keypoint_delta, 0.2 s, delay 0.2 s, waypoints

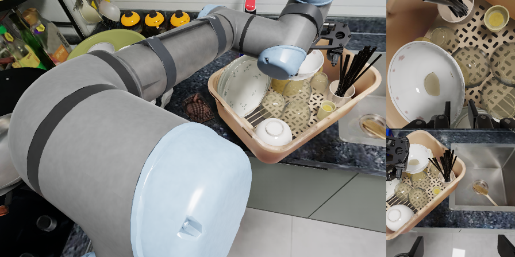R 364 333 245, 9 87 49, 98 0 -18, 88. L 220 573 543, 13 95 30, -30 33 -90, 24. Camera 761, -10 85 52, 99 12 0

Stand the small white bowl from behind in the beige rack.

L404440579496498505488502499
